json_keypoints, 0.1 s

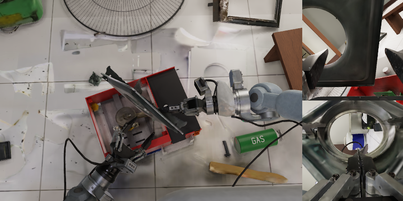R 351 30 291, -6 99 -14, 5 -13 -99, 2. L 318 78 232, 76 -64 13, -42 -62 -66, 81. Camera 105 62 1183, 30 -1 -96, -2 -100 0
{"right": {"points": [358.3, -88.4, 307.1, 350.2, 31.7, 301.6, 351.4, 28.7, 279.5]}, "left": {"points": [227.1, 155.5, 217.0, 296.3, 46.6, 198.9, 339.1, 109.9, 265.3]}}

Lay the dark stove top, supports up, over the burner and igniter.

{"right": {"points": [358.9, -85.9, 308.9, 350.3, 33.7, 297.9, 352.4, 30.4, 278.3]}, "left": {"points": [213.5, 176.8, 222.2, 284.8, 70.4, 199.9, 330.0, 134.8, 261.8]}}
